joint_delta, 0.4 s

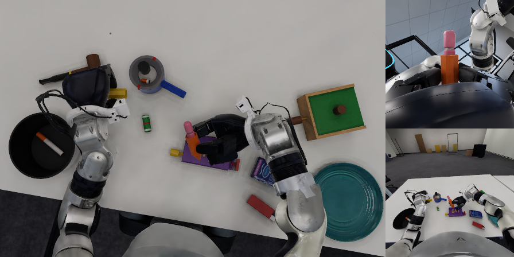R joints -60 -23 76 47 69 52 62, 262 21 135, -52 68 52, 18 68 -71, 21, tips -19 66 118, -20 103 119, -53 46 56. L joints -9 21 -7 -8 78 39 -47, 337 224 74, 11 -15 -98, 97 23 8, 21, tips 7 70 123, 13 106 121, 51 52 62. Camera 234 20 751, 10 2 -99, 22 -98 0

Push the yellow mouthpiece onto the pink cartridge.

R500610484605481395488479t500500500i500500500 L519537501395460427515479
